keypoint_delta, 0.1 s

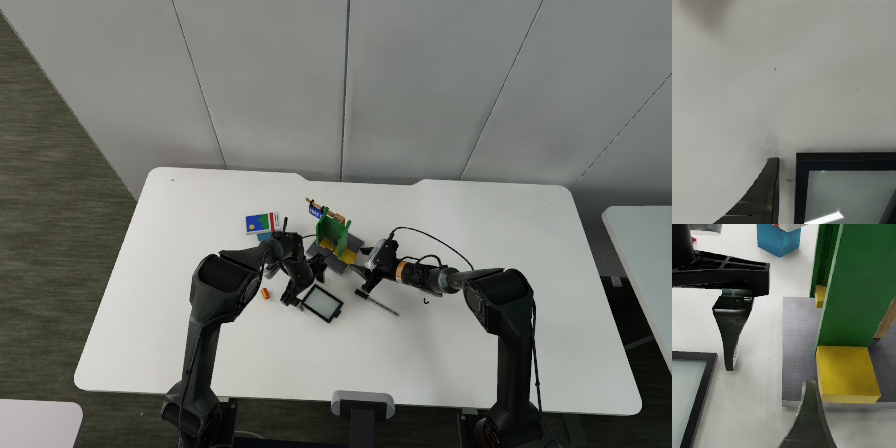R 90 970 490, -73 48 48, 54 -2 84, 50. L -47 1025 415, 21 97 -15, 57 0 82, 91. Camera 1042, 2 85 53, 100 -3 0

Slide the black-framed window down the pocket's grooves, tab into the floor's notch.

R500500500503500504498500496 L499502499497499497504500504
